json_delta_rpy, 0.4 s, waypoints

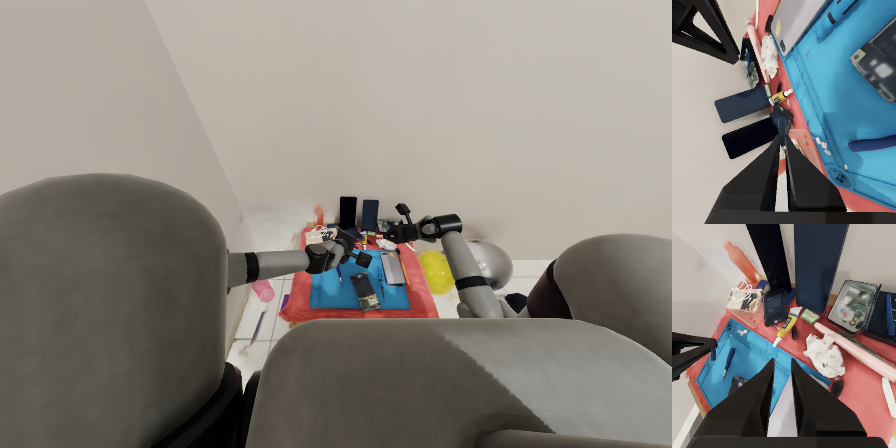R 557 -142 106, 42 60 -68, 46 -79 -41, 20. L 513 5 106, 63 -42 -65, -53 38 -76, 6. Base. Camera 64 61 667, 71 0 -71, 0 -100 0

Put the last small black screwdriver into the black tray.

{"right": {"position": {"x": -33.7, "y": 36.9, "z": 11.3}, "rotation": {"roll": 8.0, "pitch": 2.3, "yaw": 5.7}, "grip": 0.23}, "left": {"position": {"x": 0.8, "y": -1.4, "z": 1.3}, "rotation": {"roll": -0.4, "pitch": -0.3, "yaw": 0.2}, "grip": 0.01}}
